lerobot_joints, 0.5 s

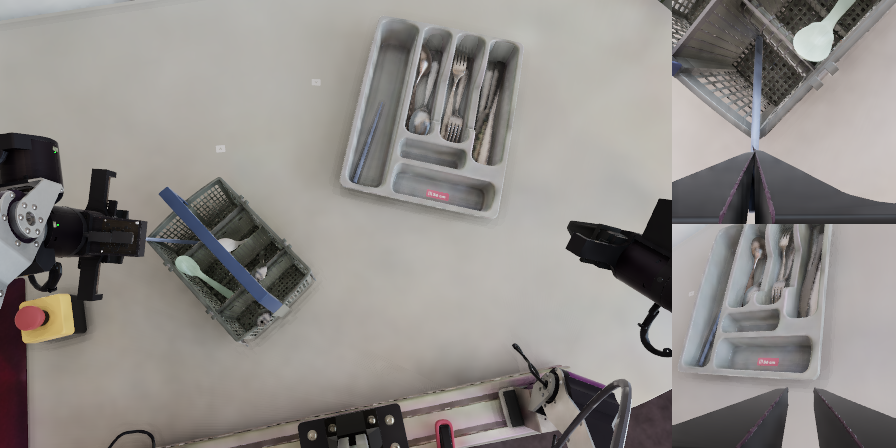R joints -30 50 48 -54 -27 1, 226 -341 218, 64 11 -76, -27 -90 -35, 15. L joints 0 98 79 -61 8 105, 347 262 150, 17 -12 -98, -94 28 -20, 3. Camera 147 -1 762, 26 -5 -96, -19 -98 0
{"right_j1.pos": -30.4, "right_j2.pos": 50.2, "right_j3.pos": 47.8, "right_j4.pos": -53.7, "right_j5.pos": -26.7, "right_j6.pos": 0.7, "right_grip.pos": 17, "left_j1.pos": 0.0, "left_j2.pos": 98.1, "left_j3.pos": 78.7, "left_j4.pos": -61.4, "left_j5.pos": 7.8, "left_j6.pos": 105.0, "left_grip.pos": 3}

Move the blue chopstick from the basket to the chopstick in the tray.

{"right_j1.pos": -30.4, "right_j2.pos": 50.2, "right_j3.pos": 47.8, "right_j4.pos": -53.7, "right_j5.pos": -26.7, "right_j6.pos": 0.7, "right_grip.pos": 19, "left_j1.pos": 5.6, "left_j2.pos": 98.5, "left_j3.pos": 92.6, "left_j4.pos": -75.6, "left_j5.pos": 8.7, "left_j6.pos": 107.7, "left_grip.pos": 0}
